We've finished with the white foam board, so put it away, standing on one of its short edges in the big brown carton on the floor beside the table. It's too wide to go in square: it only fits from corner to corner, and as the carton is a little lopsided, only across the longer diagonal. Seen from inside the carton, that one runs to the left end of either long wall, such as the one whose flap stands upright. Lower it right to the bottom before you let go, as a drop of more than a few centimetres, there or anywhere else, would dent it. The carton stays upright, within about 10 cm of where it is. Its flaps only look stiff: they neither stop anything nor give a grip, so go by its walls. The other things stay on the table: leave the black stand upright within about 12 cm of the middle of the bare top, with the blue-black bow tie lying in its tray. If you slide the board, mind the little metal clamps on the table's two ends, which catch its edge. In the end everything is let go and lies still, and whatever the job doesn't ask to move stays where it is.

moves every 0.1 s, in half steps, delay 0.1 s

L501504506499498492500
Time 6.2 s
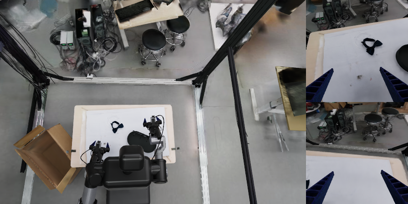C571 R554979364483555582598502519104e570948244 L447985307509560580599501488104e437921190

L505508511497496486500
L501512514493490471495
L500514518490486455495
L494516524486482440493
L493516527481478426495
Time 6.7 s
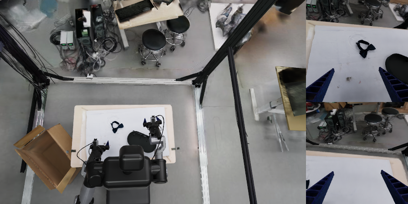C571 R554979364483555582598502519104e570948244 L449987310520560577595470498099e429923195

L491518535474476417492e383490573
L497522528473482427494
L490518523479486450500
L496526526471482445492
L507528537461478426493
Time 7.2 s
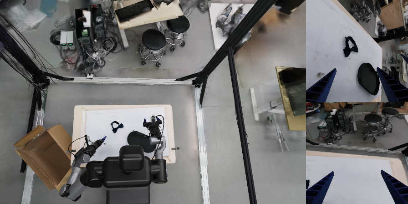C571 R554979364483555582598502519104e570948244 L450991317546555570555421526089e407923211

L510534541455480429490
L512534545454480435493
L522536544451480447490
L526542541448482455493
L532542539449482465490
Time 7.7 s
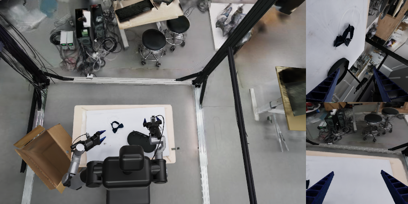C571 R554979364483555582598502519104e570948244 L454999328564549559496426567074e406932231

L535544537446480475493
L539546536445478487490
L541548538446476495493
L542542528454478502491
L527528517471486505494
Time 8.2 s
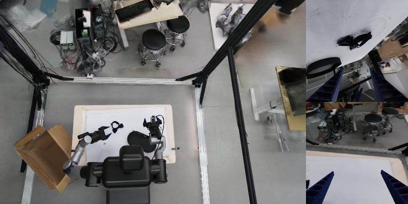C571 R554979364483555582598502519104e570948244 L464999338562565545467470589059e404932251

L527522513475486506500
L521522512476484504500
L527520513477486508495
L517518510481486508495
L529520513477482510500e533516529
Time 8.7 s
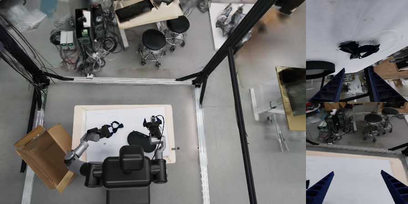C571 R554979364483555582598502519104e570948244 L469999341551577537454489588052e405930264

L527528513473476513500e545526528
L531520517479478512500
L517520514487484509495
L513516513491490505495
L503512506496496504500
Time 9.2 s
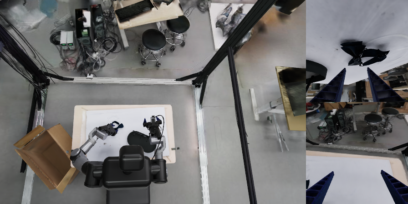C571 R554979364483555582598502519104e570948244 L475999344538588529440500580048e414934270

L502504502
hold
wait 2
L506516501498498500500
L512530503
L513532507
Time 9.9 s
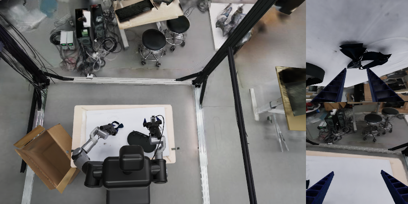C571 R554979364483555582598502519104e570948244 L476999345537588529438500579047e418936272

L509528509
L507522509
L505520507
L504512504500498500460
L500504500500498500460
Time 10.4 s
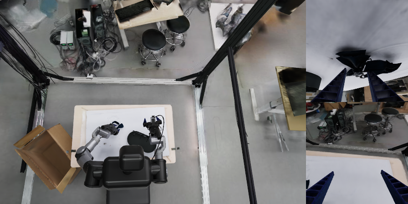C571 R554979364483555582598502519104e570948244 L479999347537588529438500578039e423937275

L500500500500500500468
L500498500500500500484
L500498500500500500484
L500500500500500500485
L498480500
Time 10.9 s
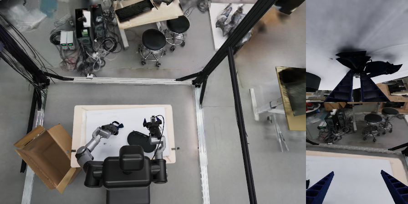C571 R554979364483555582598502519104e570948244 L479999347537588529438500578016e423937275

L498460500
L502448502
L504448502
L502470502
L502490502
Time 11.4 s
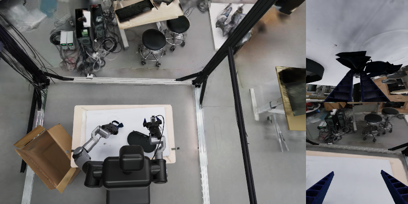C571 R554979364483555582598502519104e570948244 L479999347537589529438501578016e418936273

hold
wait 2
L518494482502500498490
L536490459504502498490
Re534494503 L563484432506504497490
Re546492504 L580482417507504495490
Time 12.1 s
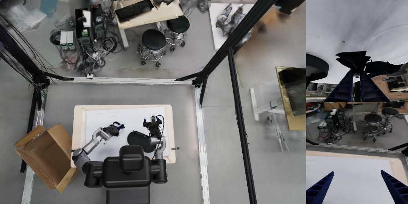C571 R554979364483555582598502519104e571948244 L483999342537588531438498578016e419937269

L603484411507504495490
L610486416506504497490e559544429
Re540490506 L622490425503504494490e578542439
Re547488509 L621496437500502496490
L617508457
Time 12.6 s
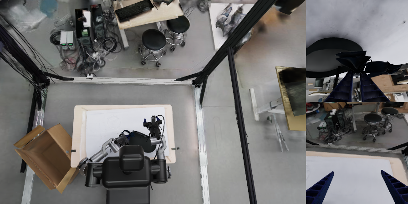C571 R554979364483555582598502519104e577947244 L510999322540585535440495580016e430946254

L614520467
L570540487
Re531490507 L534556503
Re531490507 L503554508
L502538502e500496524
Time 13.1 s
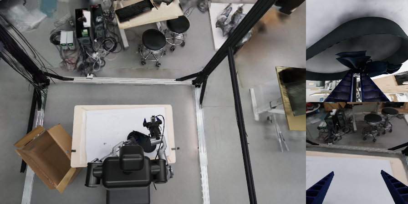C571 R554979364483555582598502519104e581946245 L528999318541585535440496580016e447950253

L500518500502500500523e492498519
L500506500502502500523
L502500500500500500518
hold
hold
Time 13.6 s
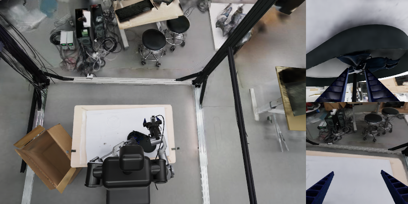C571 R554979364483555582598502519104e583945245 L528999318541584535440496580037e447949256

hold
hold
L491482491502508502500
L481462484501516506500
L462438472503526512500
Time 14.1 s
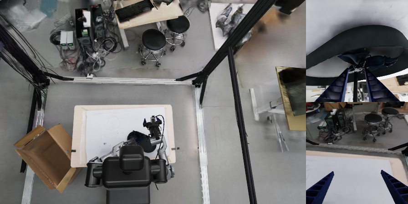C571 R554979364483555582598502519104e583945246 L527999317540585534443494582037e443949257

L453420465503534514500
Re514494503 L422436458504540518500
Re516494504 L400456458506544521500
R519502490496500500494 L382484457504544520492
R540506480494504499494 L381496463504542518492
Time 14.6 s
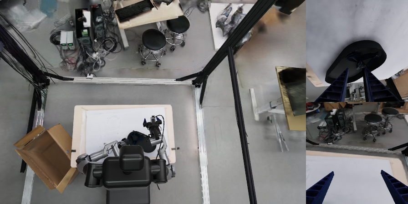C571 R554979364483555582598502519103e586944245 L506999307535591523476485596036e421941261

R576512463488508497485 L377504462502540518491e415448482
R591516452484508498488 L379504460502540518495e424446475
R608518442482510498480 L377506462502538518493
R613524432478512498485 L377506462504540520495
R610532422478512498478 L377506460504540520492
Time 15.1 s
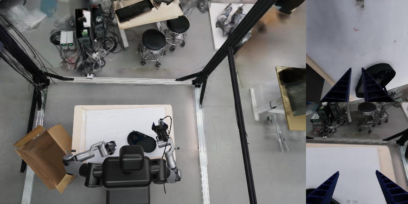C571 R574983353488565575599503513078e597937238 L474999297525596514516482597024e400926258

R604534420478512498484 L377506458502540518494
R593546408478512498478 L375510460502538520493e456436472
R586554404478512496485 L375512458502538520495e465442469
R572570400478512498477 L375514458500538518494
R563578408478512498484 L373518460500538520500
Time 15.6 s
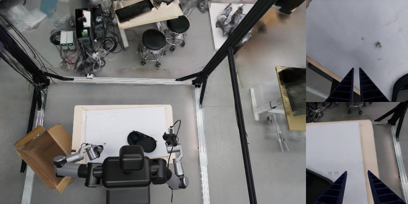C571 R598994331496578563600503503043e605927226 L441999287511599510554485583013e387908254

R556594415476512498478 L375522460502538520495
R550602422476512498484 L373524458502540520500
R538600435480512500483e484518502 L385524459500534520500e492478475
R531592449482510500490e483524512 L401524464500530518500e495488473
R521572466486508501489 L426518477503522512495
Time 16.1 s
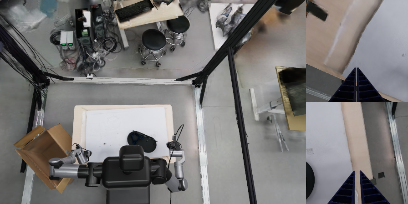C571 R610999312503588547600501493010e603927222 L411999277497599510581496558005e383898250

R516554475490506499494 L439514482501516510495
R509526489 L469508487500508504500
R502508496 L488502495
hold
hold
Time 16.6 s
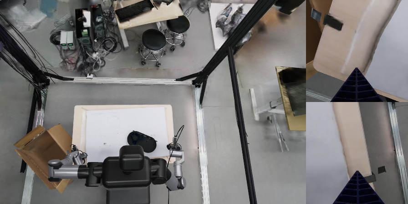C571 R613999308504591542599500490000e601930224 L402999274493599512587500550000e383897247

hold
hold
hold
hold
hold
hold
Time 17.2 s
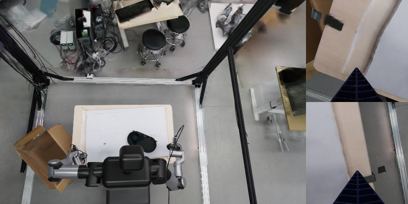C571 R613999308504591542599500489000e601930225 L401999274493599512587500550000e383898247

R500522500 L500522500
R498544498 L502544498
R490548495 L508548501
R488542497 L508540503
R478524498 L520522506
R470508495 L530508505
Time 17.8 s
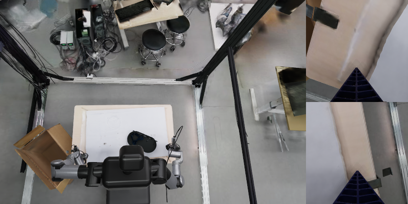C571 R612999308505591542599500489000e598933227 L402999274493599512587500550000e385905247

R464500497 L535500507
R467500493 L537500508
R463502509 L519500494
R460504524 L516500483500498496500
R455504546 L517500467500494496500
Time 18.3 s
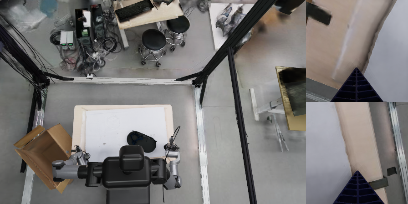C571 R607999309507591542599497489000e594935227 L405999273491599511586502550000e386908246

R454506556501498506500 L522500462500494496500
R460504564502496504500 L534500455501494494500
R463506569500496504500 L545500452501492494500e508510457
R468506577499496506500 L559502449501490494500e513518453
R472504582499496506500 L567502450501488494500
